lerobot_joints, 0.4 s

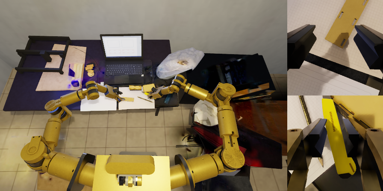R joints -8 68 0 -67 78 58 11, 551 -100 55, 30 36 -88, 78 -62 1, 21. L joints 19 65 -17 -82 -70 69 -3, 530 130 50, 19 -43 -88, -92 -40 0, 51. Camera -24 -31 1272, 42 -1 -91, 1 -100 2
{"right_j1.pos": -7.6, "right_j2.pos": 68.0, "right_j3.pos": 0.0, "right_j4.pos": -67.0, "right_j5.pos": 77.9, "right_j6.pos": 58.4, "right_j7.pos": 11.0, "right_grip.pos": 23, "left_j1.pos": 18.9, "left_j2.pos": 64.7, "left_j3.pos": -16.6, "left_j4.pos": -82.2, "left_j5.pos": -69.9, "left_j6.pos": 68.9, "left_j7.pos": -2.9, "left_grip.pos": 56}

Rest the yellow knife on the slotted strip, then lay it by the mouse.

{"right_j1.pos": -5.9, "right_j2.pos": 59.0, "right_j3.pos": -3.9, "right_j4.pos": -73.5, "right_j5.pos": 84.0, "right_j6.pos": 55.1, "right_j7.pos": 4.5, "right_grip.pos": 10, "left_j1.pos": 18.9, "left_j2.pos": 64.7, "left_j3.pos": -16.6, "left_j4.pos": -82.2, "left_j5.pos": -69.9, "left_j6.pos": 68.9, "left_j7.pos": -2.9, "left_grip.pos": 57}
